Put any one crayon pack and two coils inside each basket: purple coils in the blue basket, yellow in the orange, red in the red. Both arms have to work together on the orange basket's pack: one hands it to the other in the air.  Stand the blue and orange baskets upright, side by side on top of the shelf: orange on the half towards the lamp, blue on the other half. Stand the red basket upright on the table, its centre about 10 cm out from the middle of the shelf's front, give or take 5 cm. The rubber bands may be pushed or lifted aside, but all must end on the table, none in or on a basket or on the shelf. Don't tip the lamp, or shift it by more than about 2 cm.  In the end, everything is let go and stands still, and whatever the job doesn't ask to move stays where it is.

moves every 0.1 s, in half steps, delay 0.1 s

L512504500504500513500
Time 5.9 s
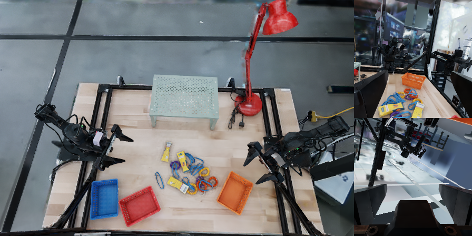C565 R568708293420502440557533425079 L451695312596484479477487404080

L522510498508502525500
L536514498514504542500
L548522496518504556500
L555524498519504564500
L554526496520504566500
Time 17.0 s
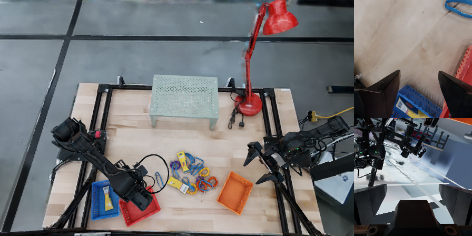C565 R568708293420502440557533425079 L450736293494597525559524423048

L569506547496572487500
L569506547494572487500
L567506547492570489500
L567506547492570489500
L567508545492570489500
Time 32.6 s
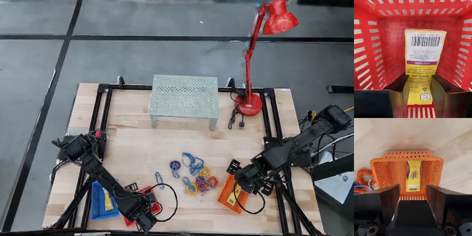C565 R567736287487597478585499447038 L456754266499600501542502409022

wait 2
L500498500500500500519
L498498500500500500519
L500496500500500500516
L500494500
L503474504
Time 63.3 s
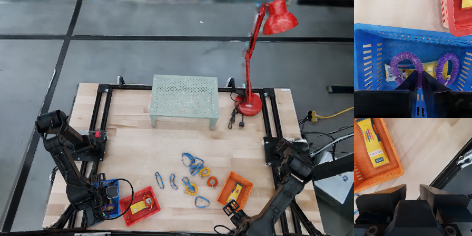C565 R562736251515598512562500422020 L422747274508600504526502403004

hold
R488494524497492505500 L500498500500500500517
R476490547492484510500 L500496500500500500517
R458490585483472517500 L509474503502498500513
R448490607478464522500 L517452503
R442498620476460525500 L564452507504494489500
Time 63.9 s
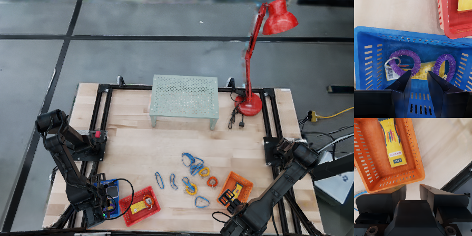C565 R557734263506600505572499431020 L423744274508600504526502404019

R440506620476460525500 L606466516507488481500
R442518622476460525500 L631476519508484476500
R442524622474458525500 L634482521510484478500
R447534615476460525500 L638484520510484478500
R450538606476462525500 L638482520510486478500
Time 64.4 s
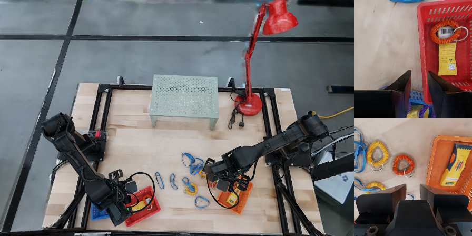C565 R543737294489597480591502459020 L450737278522597512537503407019

R462536582483470517500 L638482520510486478500
R472528560488478512500 L636482521510484478500
R488516526493490505500 L636482521510484478500
R497506509 L636482521510484478500
L632482521510486478500
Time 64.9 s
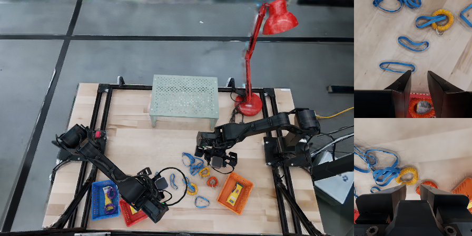C565 R536743309483592464597509477020 L484733283537590524549503413019

L625482520510486478500
L598486515507488483500
L570488508506492487500
L535496504503496495500
L511498502
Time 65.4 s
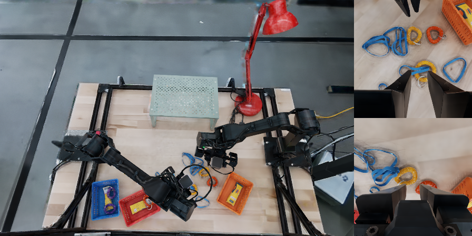C565 R536743309483592464597509477020 L509731287547581534557501418019

hold
hold
hold
R497520484502490500500
R497540470504482501500
R494550468502484500500
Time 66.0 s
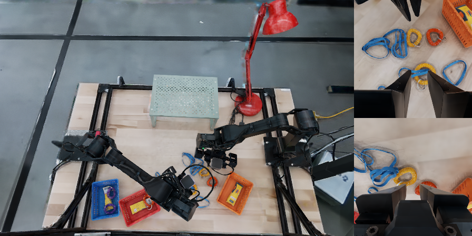C565 R536746307484592464598509480020 L509731287547581534557501418019

R493550475500492500500
R496530487
R499510496
hold
hold
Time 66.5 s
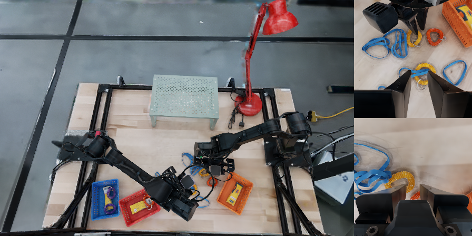C565 R535753303486592464599509486020 L509731287547581534557502418019

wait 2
R500504500
R500508498
R500508500
R500510500
R500508500
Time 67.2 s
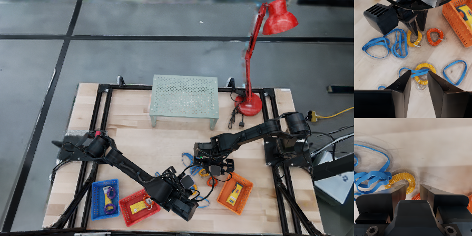C565 R535754303486592463599510486020 L509731287547581534557502418019

R502508500
R502508502
R502510500
R500500500
R500500500
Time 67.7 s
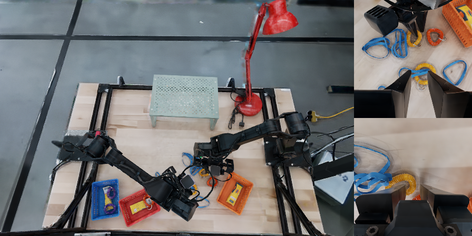C565 R534755303485592463598510486020 L509731287547581534557502418019

R500500500
hold
hold
R500500500500500502480
R502500502500500500480
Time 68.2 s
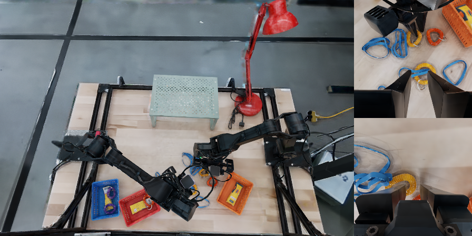C565 R534755303486592463599510486015 L509731287547581534557502418019

R502502500500500500490
R500502500500500500495
R500500500500500500495
R500500500500500500495
R500474500
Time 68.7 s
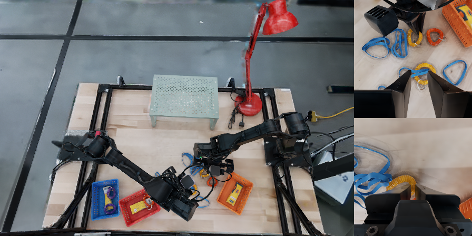C565 R535755303485592463599510486006 L509731287547581534557502418019

R502448500
R507440493
R516446487
R510468490
R504488497
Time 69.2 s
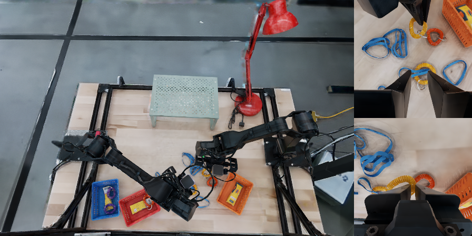C565 R536744302486592463599510486005 L509731287547581534557502418019

hold
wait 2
R519492480 L498504502501514506500
R538484463 L499508504502526512500
R570476435 L495518507504544522500
R589472417 L494524511503556528500
